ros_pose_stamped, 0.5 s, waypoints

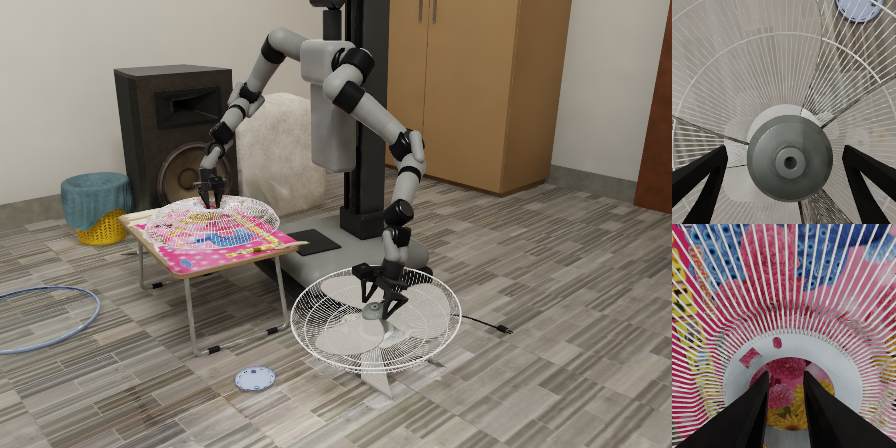R 423 -103 349, 1 20 -98, 100 -6 -1, 26. L 221 561 239, 38 -6 -92, 2 -100 7, 89. Base. Camera 993 1695 968, -47 -81 -34, -87 50 0
right_pose: {position: {x: 0.4225, y: -0.1033, z: 0.3489}, orientation: {x: -0.726, y: -0.680, z: -0.070, w: 0.071}}
right_gripper: {position: 0.0264}
left_pose: {position: {x: 0.2211, y: 0.5608, z: 0.2387}, orientation: {x: 0.981, y: 0.017, z: 0.193, w: 0.034}}
left_gripper: {position: 0.0891}
base: {forward: 0.0000, left: 0.0000, turn_left: 0.000}

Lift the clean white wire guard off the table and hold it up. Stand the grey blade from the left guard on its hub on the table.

right_pose: {position: {x: 0.4247, y: -0.1031, z: 0.3491}, orientation: {x: -0.725, y: -0.681, z: -0.073, w: 0.068}}
right_gripper: {position: 0.0570}
left_pose: {position: {x: 0.2227, y: 0.5599, z: 0.2385}, orientation: {x: 0.980, y: 0.015, z: 0.195, w: 0.034}}
left_gripper: {position: 0.0558}
